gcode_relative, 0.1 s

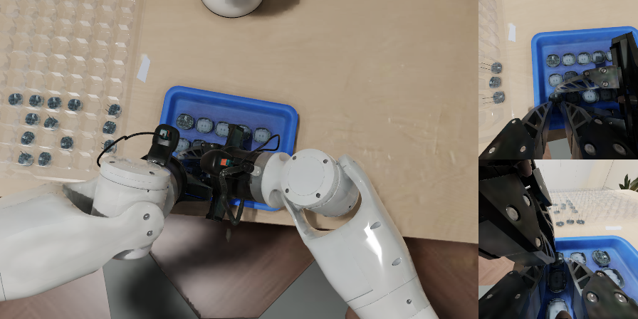R 435 99 16, 15 80 -57, 98 -18 0, 25. L 425 110 35, 31 -9 -94, -22 -97 2, 13. Camera 296 19 869, 18 -1 -98, 5 -100 2

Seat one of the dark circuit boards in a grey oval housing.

T1 G91 G1 X0.0 Y0.0 Z0.0 A0.0 B0.0 C0.0 S20.9
T2 G91 G1 X0.5 Y2.2 Z5.3 A0.0 B0.0 C0.0 S14.2
